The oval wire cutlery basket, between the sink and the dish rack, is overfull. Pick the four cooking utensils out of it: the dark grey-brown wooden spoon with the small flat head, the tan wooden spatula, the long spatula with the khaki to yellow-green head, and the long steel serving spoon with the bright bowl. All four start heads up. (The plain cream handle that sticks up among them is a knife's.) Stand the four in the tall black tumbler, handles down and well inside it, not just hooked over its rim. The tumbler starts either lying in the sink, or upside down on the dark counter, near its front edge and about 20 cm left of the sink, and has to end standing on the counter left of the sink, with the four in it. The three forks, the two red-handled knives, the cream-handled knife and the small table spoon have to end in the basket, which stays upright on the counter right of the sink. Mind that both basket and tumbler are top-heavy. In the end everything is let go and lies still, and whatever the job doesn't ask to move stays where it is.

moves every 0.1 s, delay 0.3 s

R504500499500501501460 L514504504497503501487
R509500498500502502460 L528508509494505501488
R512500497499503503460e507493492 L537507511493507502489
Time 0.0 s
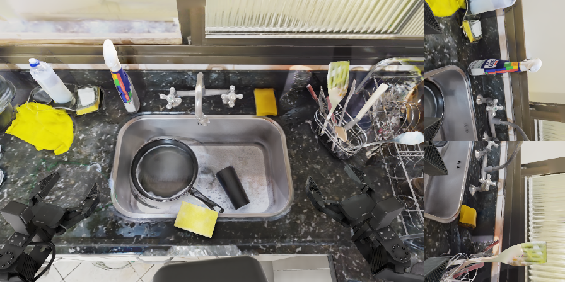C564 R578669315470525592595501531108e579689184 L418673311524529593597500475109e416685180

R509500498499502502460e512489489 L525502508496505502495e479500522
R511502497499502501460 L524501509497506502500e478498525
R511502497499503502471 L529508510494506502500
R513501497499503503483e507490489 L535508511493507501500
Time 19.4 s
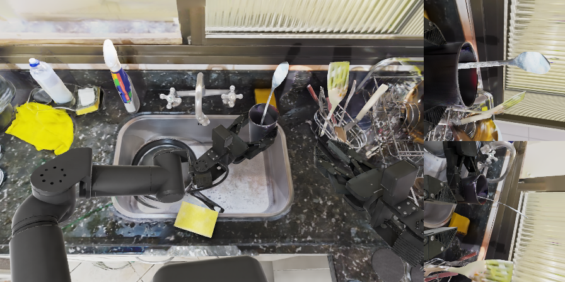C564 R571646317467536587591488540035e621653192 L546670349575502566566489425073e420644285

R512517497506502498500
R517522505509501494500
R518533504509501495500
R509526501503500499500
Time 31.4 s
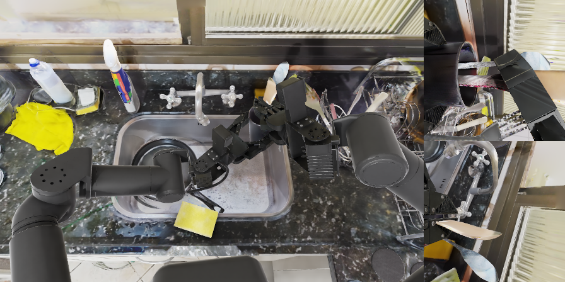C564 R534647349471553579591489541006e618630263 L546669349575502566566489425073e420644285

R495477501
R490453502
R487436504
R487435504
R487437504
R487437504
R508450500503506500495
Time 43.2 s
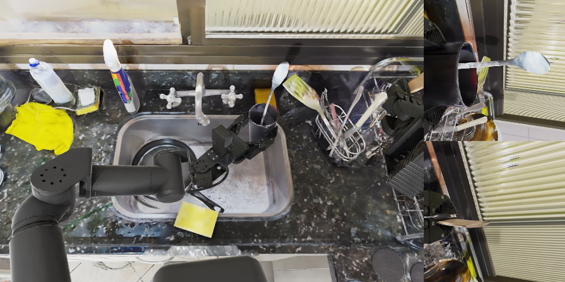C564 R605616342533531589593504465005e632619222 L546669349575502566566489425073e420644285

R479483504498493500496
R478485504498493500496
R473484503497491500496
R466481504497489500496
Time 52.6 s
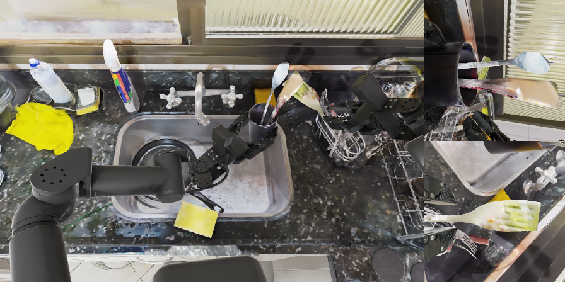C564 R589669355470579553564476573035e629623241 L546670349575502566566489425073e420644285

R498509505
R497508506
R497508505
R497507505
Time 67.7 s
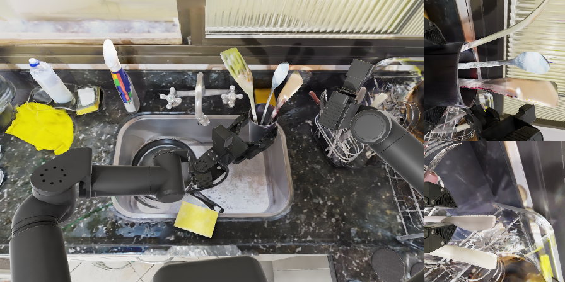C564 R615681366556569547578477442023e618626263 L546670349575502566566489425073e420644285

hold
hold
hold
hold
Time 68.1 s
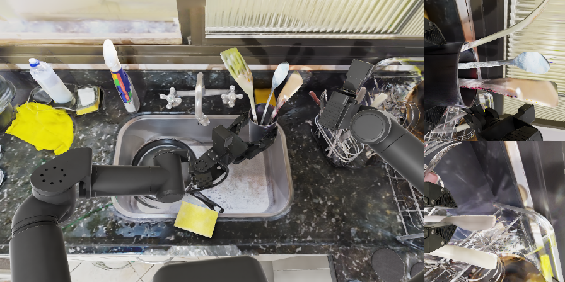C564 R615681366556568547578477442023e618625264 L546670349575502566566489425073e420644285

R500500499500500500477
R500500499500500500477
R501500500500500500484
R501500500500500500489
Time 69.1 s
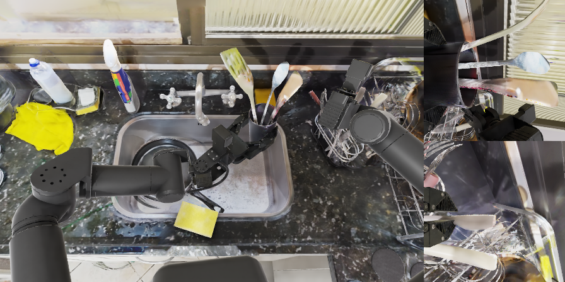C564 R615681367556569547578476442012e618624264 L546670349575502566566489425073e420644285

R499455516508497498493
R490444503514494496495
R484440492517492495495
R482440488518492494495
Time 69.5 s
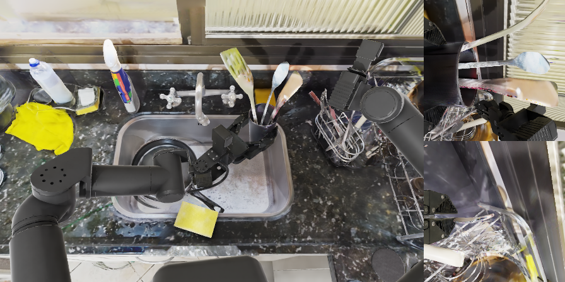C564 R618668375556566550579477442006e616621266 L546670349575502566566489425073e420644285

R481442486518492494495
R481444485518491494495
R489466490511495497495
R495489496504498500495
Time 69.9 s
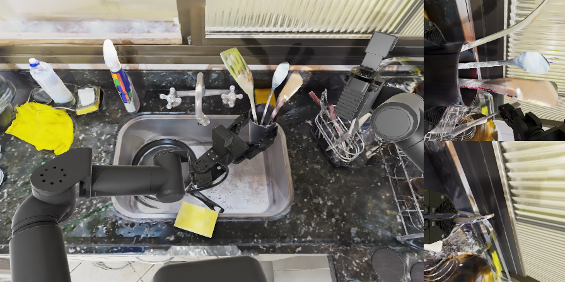C564 R612644372554547570583484447006e621619258 L546670349575502566566489425073e420644285

R498499500
hold
hold
hold
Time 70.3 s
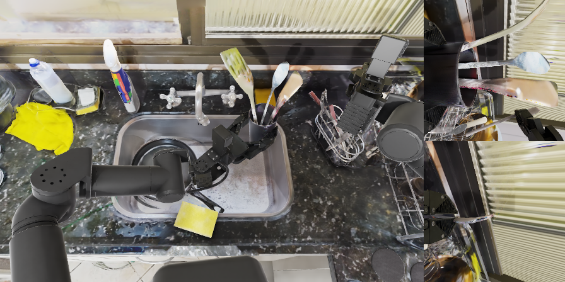C564 R609636369552539577585487449006e625618252 L546670349575502566566489425073e420644285

R487492495502497500495
R475485489503493500495
R470481485504491500495
R480486490503494500495
R480486490503494500495
R475484487504493500495
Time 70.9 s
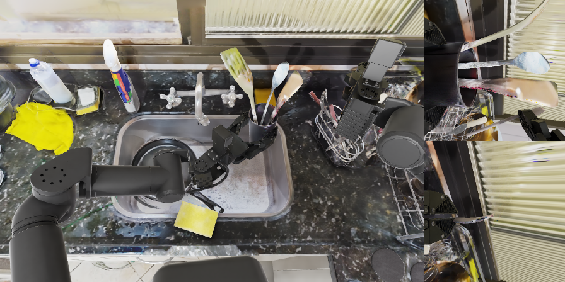C564 R601632365545536582589489455006e625618250 L546670349575502566566489425073e420644285

R470480485504492500495
R479487489503494501495
R480485489503494500495
R476484486504493500495
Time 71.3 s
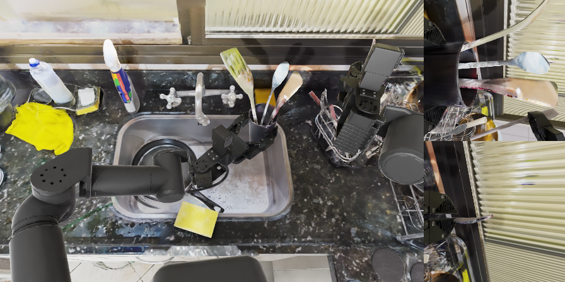C564 R592626361537533587593491464006e627618247 L546670349575502566566489425073e420644285

R470480484505491500495
R480487489503494500495
R480486489503494500495
R475484486503493500495
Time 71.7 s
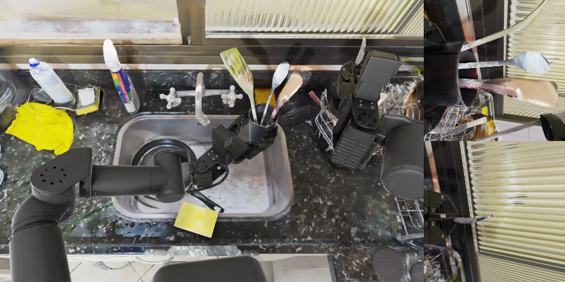C564 R582621355528528592596493473006e627617245 L546670349575502566566489425073e420644285

R471480483504491500495
R480486488503494500495
R480487489504494500495
R473486488504492500495
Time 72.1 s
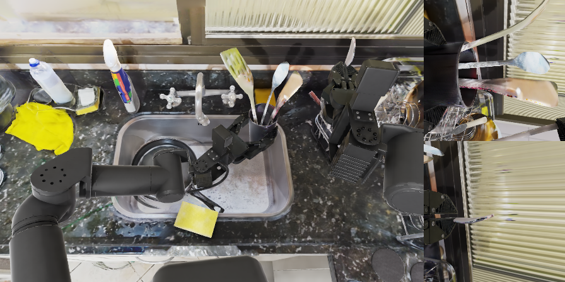C564 R573615350519525595598494482006e628616244 L546670349575502566566489425073e420644285

R468483486504491500495
R478487490503494501495
R475489494503494501495
R468490497504492500495
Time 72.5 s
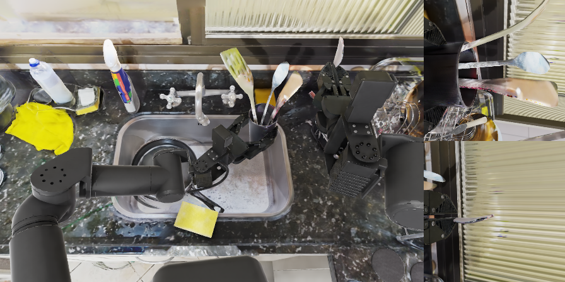C564 R563610345509520597599495491006e628615244 L546670349575502566566489425073e420644285

R461490496505490500495
R474494497503494500495
R474497502502495500495e493502518
R468497507503494500495e490503524
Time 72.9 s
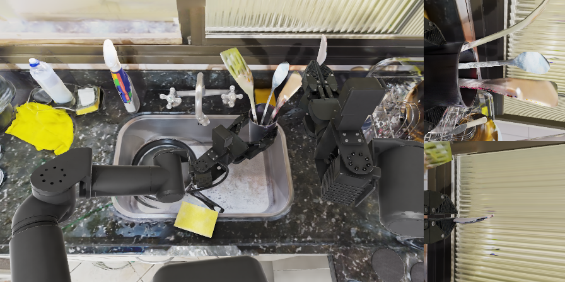C564 R552606344499515599600496502006e626614247 L546670349575502566566489425073e420644285

R463500509502492500495
R474502506501495500495
R476507506502495500495
R472513508503494500495
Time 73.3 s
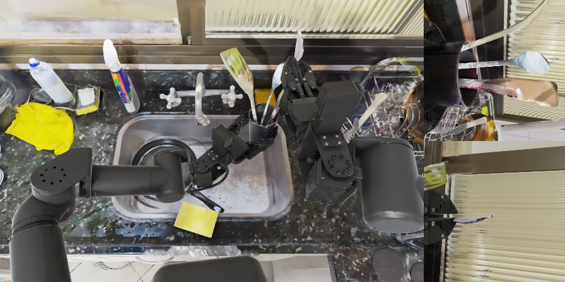C564 R539604345490511599599496510006e623614254 L546670349575502566566489425073e420644285

R470518508501494500495
R486527504500497500495
R500535500
R507543497
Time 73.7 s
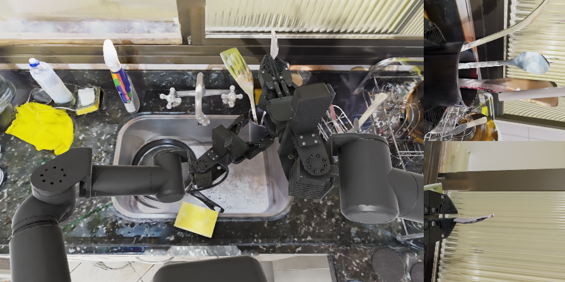C564 R529607347483507598598495518006e621616259 L546670349575502566566489425073e420644285

R504532498
R505531498e505518493
R506533497e506521491
R507541497
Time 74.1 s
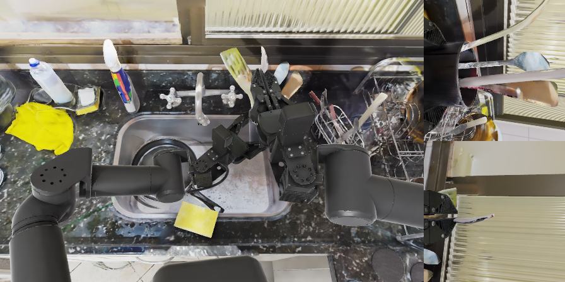C564 R530619347482506598598495518006e621622259 L546670349575502566566489425073e420644285

R505531498
R504527498
R504522498
R504523498
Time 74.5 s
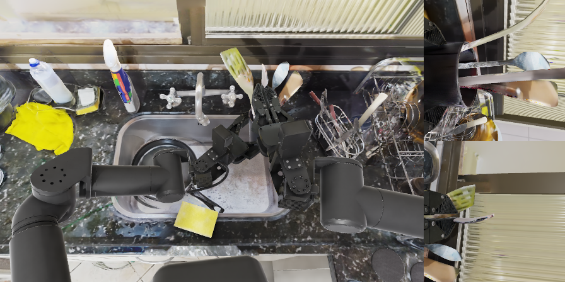C564 R532631346482506598598495518006e623628256 L546670349575502566566489425073e420644285

R503519498
R502515499
R502512499
R502510499
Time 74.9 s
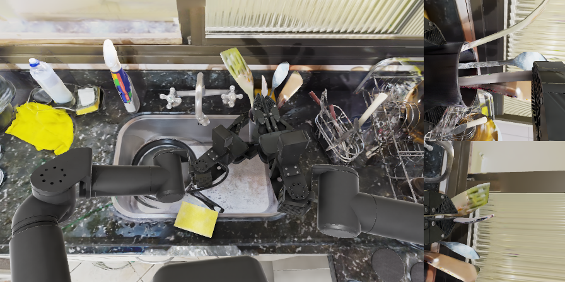C564 R533638346482506598598495518006e624631254 L546670349575502566566489425073e420644285

R502509500
R502509500
R502509500
R502509500
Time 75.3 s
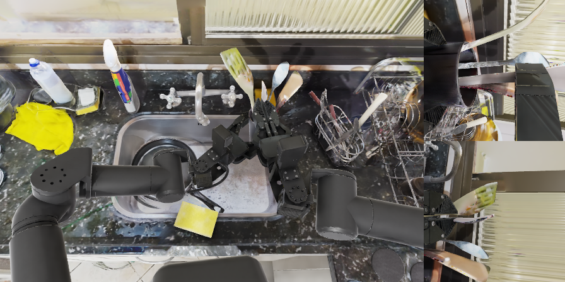C564 R533641345482506598598495518006e624632253 L546670349575502566566489425073e420645285

R502506501
R501504501
R501502501
hold
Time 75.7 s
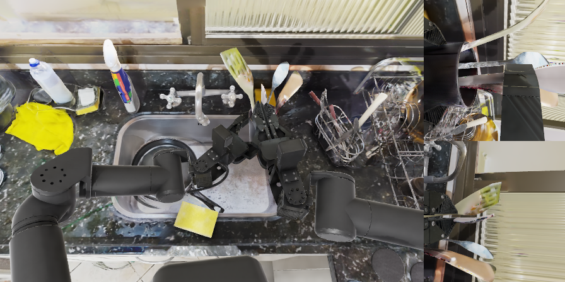C564 R534643345482506598598495518006e624633253 L546670349575502566566489425073e420645285

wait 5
R500500500500500500517
R500500500500500500517
R500500500500500500514
R500500500500500500506
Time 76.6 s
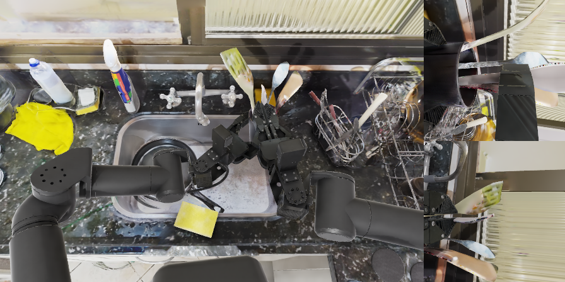C564 R534644345482507598598495518007e624633253 L546670349575502566566489425073e420645285

hold
hold
hold
hold
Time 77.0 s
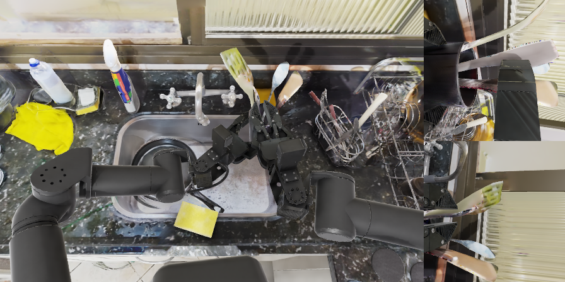C564 R534644345482507598598495518020e624633253 L546670349575502566566489425073e420645285

R503499485
R506497470
R508497463
R506498474
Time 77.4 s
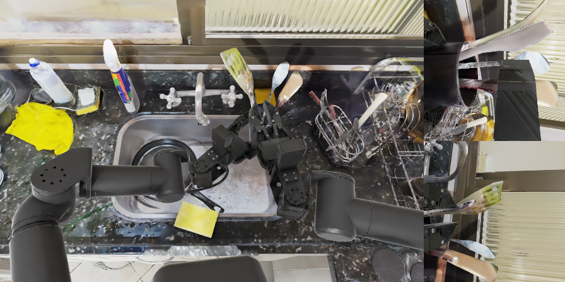C564 R534644344482507598598495518020e625632251 L546670349575502566566489425073e420645285

R515506481497503501500
R525511483496506501500
R531515482496508501500
R520510488497505501500
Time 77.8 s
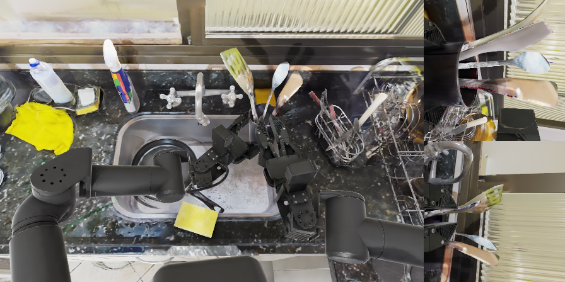C564 R538643333483508598598496517020e629631243 L546670349575502566566489425073e420645285

R520513491496505501500 L489502491503500502490
R526514491496507501500 L478504482506500503490
R533518490495508501500 L471507478506500504490
R523513493496506501500 L479505484503500503490
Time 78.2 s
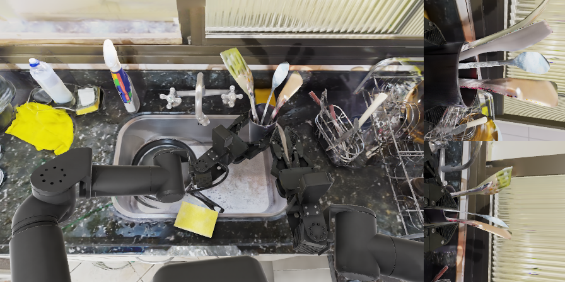C564 R548648328492512599600498508020e631629234 L545669348575501566566491425073e418644284

R523514493496506501500 L479504484502500502490
R526517492496507501500 L474503481503499502490e474504484
R531520491495508501500 L468506480502498502490e469506479
R521515494497506501500 L478505486
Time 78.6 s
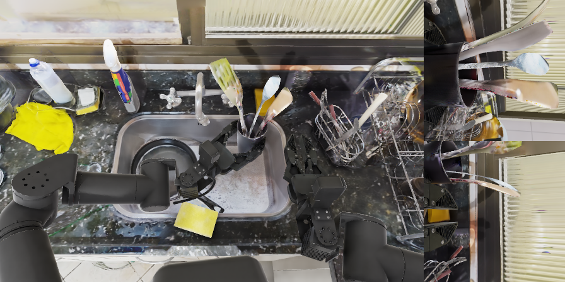C564 R559654325501518598600500499020e632627226 L535671340576500566566499424073e409644280

R520515495497506501500 L478504486
R522520495496507501500 L473505483500499500490
R526524495495508501500e500494497 L467506482500498500490
R518517496496505500500e500494500 L478505487
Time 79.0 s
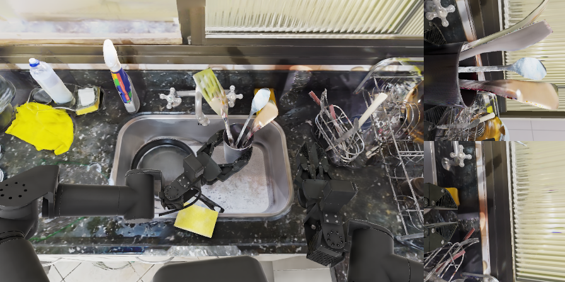C564 R568660323510522597599501490020e633625221 L526671333575499567567502425073e400644274

R516518497496505500500 L476504490499497501490
R518521497497506501500 L470503490499496501490
R519525497496507501500 L463504489499496500490e473503467
R513518497496505500500 L475503493e481505475
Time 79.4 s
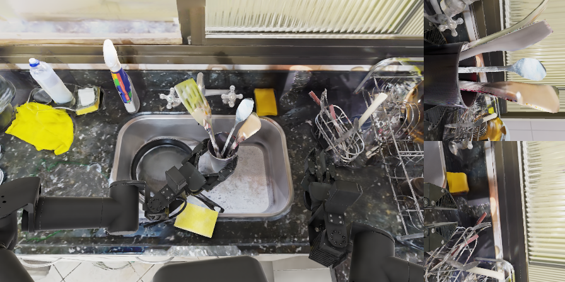C564 R577667322518528594598502481020e633624220 L515673328573499569569502427073e392644266

R510517499497504501500 L474504496499496500490
R512520500497505501500 L469502496500495501490
R514525499496506501500 L462503496500494501490
R509517499498504501500 L475503496499496500490
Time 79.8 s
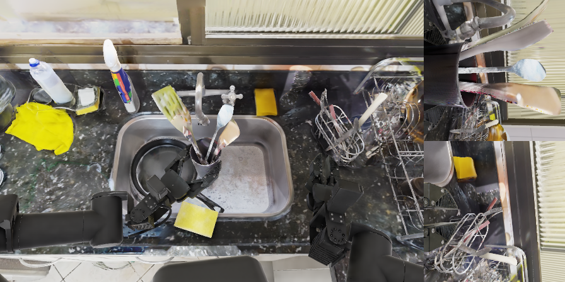C564 R583675321525532591596502473020e633626222 L504673325570499572572502430073e384644256

R508518499498504500500 L475503496499496500490
R510521500497505500500 L469502496499495500490
R511525500496506501500 L461503497499494500490e485497464
R508517500497504501500 L474502497500496500490e490500474
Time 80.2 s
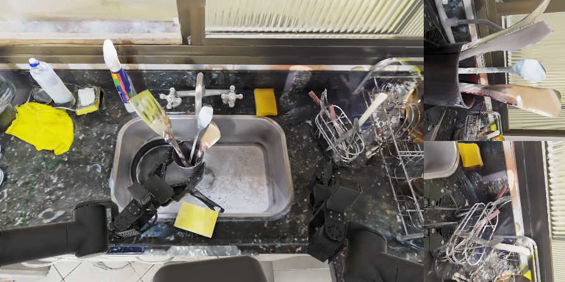C564 R587682321531535588594502466020e632629225 L492673323565499576576502435073e378642247

R508518500498504501500 L473502498500496500490
R510521500497505501500 L469501496500495500490
R511525499496506501500 L461503497499493500490
R508516499498504500500 L475503497499496500490
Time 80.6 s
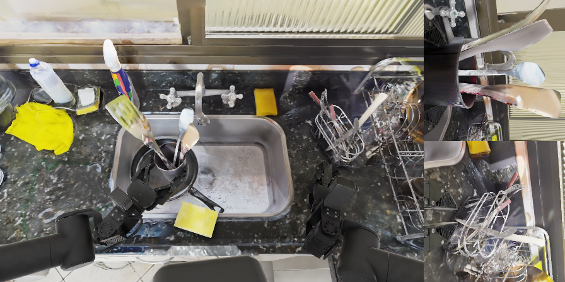C564 R591690321536539585592502460020e632632228 L480674322560499580580502440073e374640236

R508517500498504500500 L474503497499496500490
R510521500497505501500 L469502496500496500490
R512525500496506501500 L461503497499494500490
R508517499498504500500 L473503498499495500490
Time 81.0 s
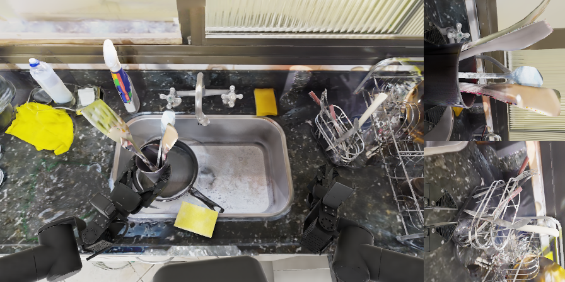C564 R595698321542542580589501454020e631635232 L468674321555499584584502445073e371637227

R503507499 L473503498499495500490
L468503496500495500490
L460505497500493501490
L473505498499495501490
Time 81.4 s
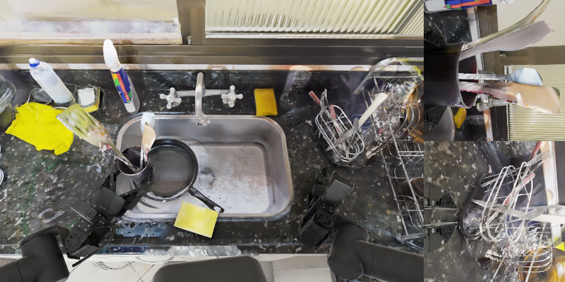C564 R598704321546545577586500449020e630638234 L456674320549499587587501451073e370634218

L474504498499495500490
L468503497500494500490
L460505497499492500490
L473505497499494500490e500491494
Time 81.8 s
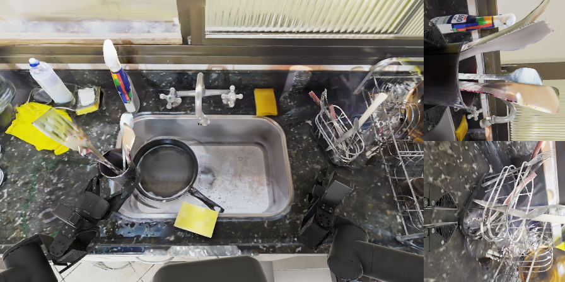C564 R598704321546545577586500449020e630638234 L444674319543499590590502457073e370631212

L473504497499493500490e500491497
L469505497499493500490
L461506497499491501490
L472505498500493501490
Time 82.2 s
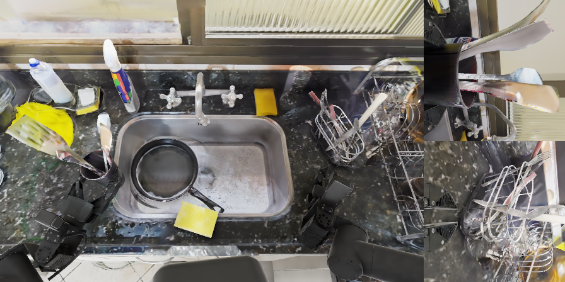C564 R598704321546545577586500449020e630638234 L432675318534499594594501466073e370629207

L473505498499493500490
L468505498499492500490
L460506497499490500490
L473505497500493500490
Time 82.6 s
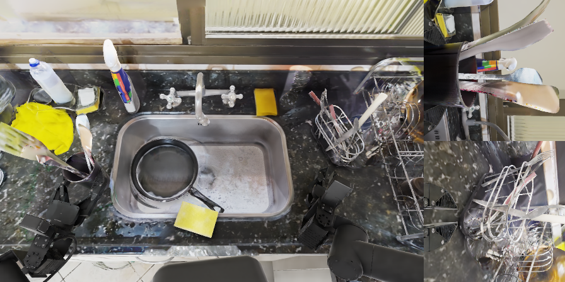C564 R598704321546545577586500449020e630638234 L420676317525499597597502475073e370627206

L479510498500494501490
L481514498499495500490
L482515498499495500490
L485512498499496500490
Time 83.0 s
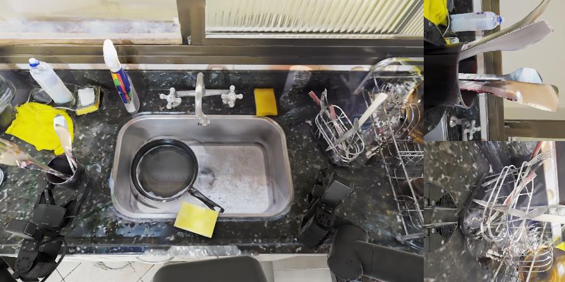C564 R598704321546545577586500449020e630638234 L408677317514499599599501486073e371626204

L489511499499497500490
L492508499
L497508499
L499508500
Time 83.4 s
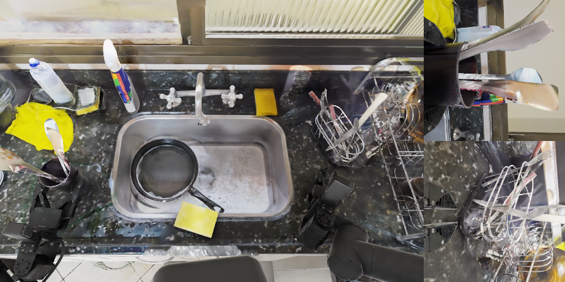C564 R598704321546545577586500449020e630638234 L401682316507499600600501493073e370628206

L500509500
L500509499
L499509499
L499509499
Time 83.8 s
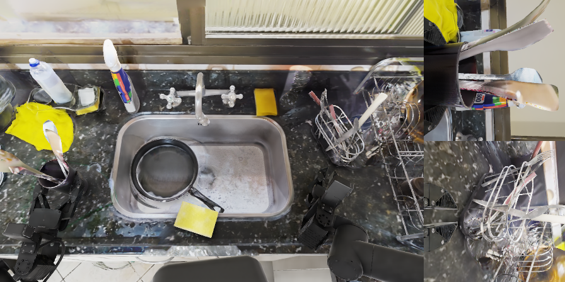C564 R598704321546545577586500449020e630638234 L400684316507499600600501493073e370629208

L500506499
L500504499
L500503500
L500502500
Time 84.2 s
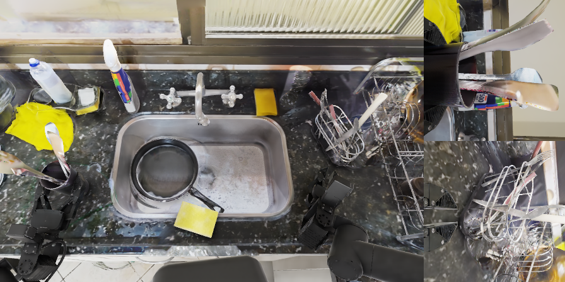C564 R598704321546545577586500449020e630638234 L400687316507499600600501493073e370631209

L500502499
L499502499
hold
hold
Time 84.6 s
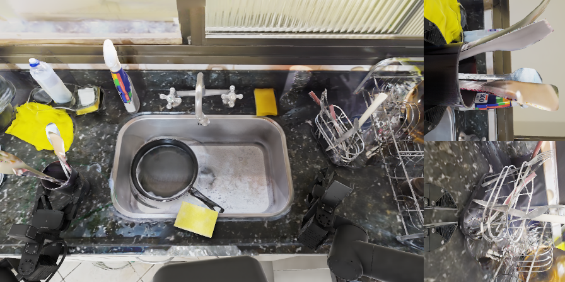C564 R598704321546545577586500449020e630638234 L400687316507499600600501493073e370631210

hold
R507507509
R513512517
R512509515
R509504514
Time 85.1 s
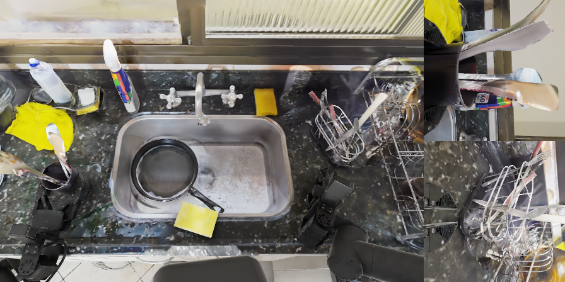C564 R599706322546545576586500449020e630638234 L400687316507500600600501493073e370631210

R508503514
R505501511
R503500509
R503499509
